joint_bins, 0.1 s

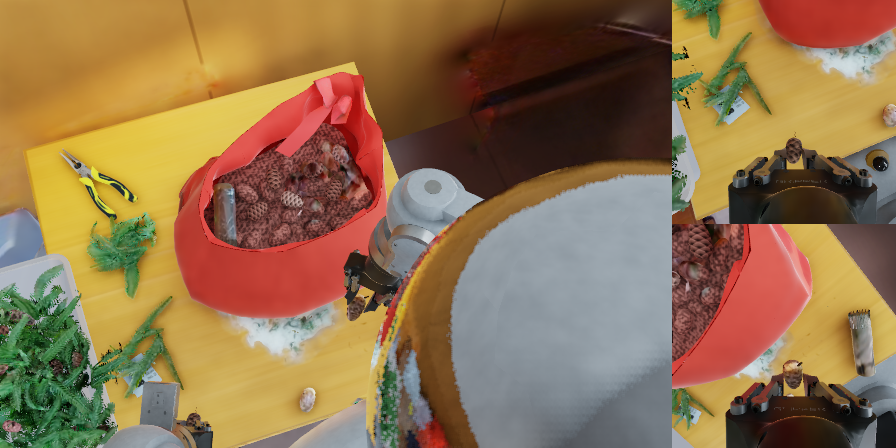R joints -59 65 -13 94 123 -10 74, 314 -64 144, -1 25 -97, -69 -70 -18, 23. L joints 63 -35 40 -100 -68 24 -32, 244 216 78, 29 -12 -95, -40 -91 -1, 19. Camera 10 80 1289, 35 -13 -93, -34 -94 0

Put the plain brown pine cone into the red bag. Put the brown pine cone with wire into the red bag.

130 126 126 137 124 126 131 26 128 128 128 128 128 128 128 26
